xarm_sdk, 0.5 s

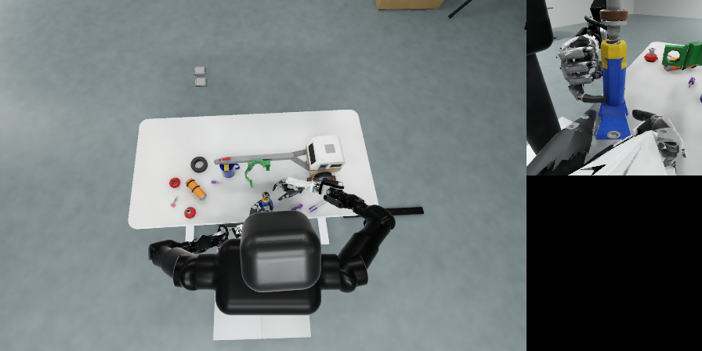R 325 -50 94, -48 84 -26, 86 50 1, 41, tips -17 114 200, -17 171 214, -29 117 165, -49 121 160, -70 124 156. L 292 3 77, 94 -24 -23, -26 -97 -3, 32, tips 20 104 206, 21 167 209, 30 114 158, 51 119 153, 72 125 149. Camera 2 26 1207, 35 -1 -94, 0 -100 1
right.set_servo_cartesian([325.0, -49.7, 94.1, 177.0, -75.1, 123.2])
right.set_gripper_position(365)
right.move_thumb(-16.9, 114.1, 200.3)
right.move_index(-16.8, 171.1, 214.0)
right.move_middle(-28.7, 117.2, 164.8)
right.move_ring(-49.4, 121.1, 159.9)
right.move_little(-69.8, 124.1, 155.5)
left.set_servo_cartesian([291.8, 3.1, 77.4, -173.1, -76.5, -21.6])
left.set_gripper_position(271)
left.move_thumb(19.6, 104.5, 206.3)
left.move_index(21.0, 166.8, 209.2)
left.move_middle(30.1, 114.3, 157.5)
left.move_ring(51.0, 119.3, 153.0)
left.move_little(71.7, 124.6, 148.8)

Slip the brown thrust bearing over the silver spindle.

right.set_servo_cartesian([324.4, -49.7, 93.5, 176.8, -75.2, 123.5])
right.set_gripper_position(419)
right.move_thumb(-17.0, 114.6, 200.2)
right.move_index(-16.9, 170.3, 214.0)
left.set_servo_cartesian([291.5, 3.3, 77.3, -174.1, -76.8, -20.6])
left.set_gripper_position(405)
left.move_thumb(19.2, 100.3, 206.4)
left.move_index(20.6, 170.5, 208.9)
left.move_middle(30.1, 114.3, 157.4)
